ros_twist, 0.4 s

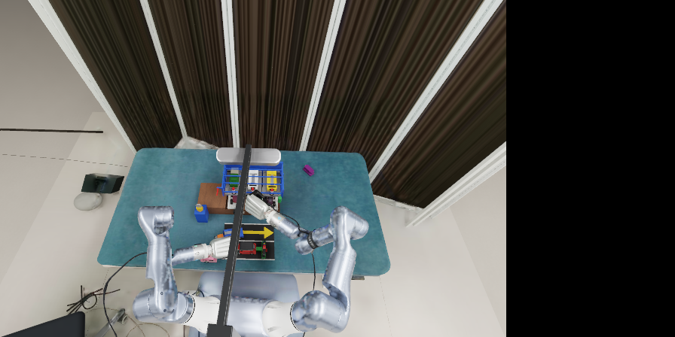R 460 -37 234, 60 -14 -79, 23 97 0, 27, tips -21 97 107, -39 120 132, -34 77 77, -48 82 64, -65 80 58. L 261 93 97, 14 -3 -99, 18 -98 6, 53, tips -4 91 125, 11 133 148, 13 82 72, 32 78 72, 49 80 66. Camera -93 -35 1273, 56 3 -82, 5 -100 0

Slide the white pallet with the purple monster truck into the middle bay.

right_twist: {linear: {x: -0.033, y: 0.007, z: 0.051}, angular: {x: 0.00, y: 0.00, z: 0.01}}
right_gripper: {position: 0.033}
right_thumb: {thumb_x: 0.000, thumb_y: 0.000, thumb_z: 0.000}
right_index: {index_x: 0.000, index_y: 0.000, index_z: 0.000}
right_middle: {middle_x: 0.000, middle_y: 0.000, middle_z: 0.000}
right_ring: {ring_x: 0.000, ring_y: 0.000, ring_z: 0.000}
right_little: {little_x: 0.000, little_y: 0.000, little_z: 0.000}
left_twist: {linear: {x: 0.068, y: 0.068, z: 0.055}, angular: {x: -0.06, y: 0.08, z: 0.41}}
left_gripper: {position: 0.031}
left_thumb: {thumb_x: -0.002, thumb_y: 0.015, thumb_z: -0.018}
left_index: {index_x: 0.001, index_y: -0.029, index_z: -0.005}
left_middle: {middle_x: 0.000, middle_y: 0.000, middle_z: 0.000}
left_ring: {ring_x: 0.000, ring_y: 0.000, ring_z: 0.000}
left_little: {little_x: 0.000, little_y: 0.000, little_z: 0.000}
